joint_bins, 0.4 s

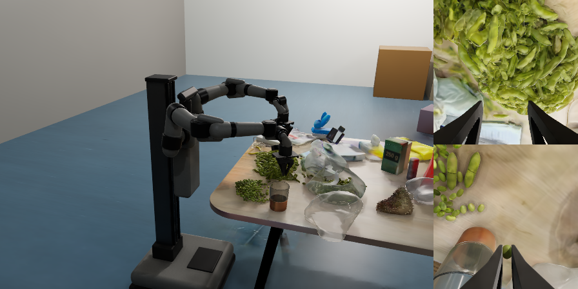R joints -83 42 -65 -83 -2 -2 -87, 555 -148 124, 2 0 -100, 83 55 1, 8. L joints -88 60 -65 -99 5 -1 -90, 489 195 172, 0 -1 -100, -85 52 0, 44. Torso joints 400. Base. Camera 745 -1730 830, -29 89 -34, 95 30 0

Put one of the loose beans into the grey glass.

128 135 130 130 130 118 122 19 128 128 128 128 128 128 128 127 128 128 128 128
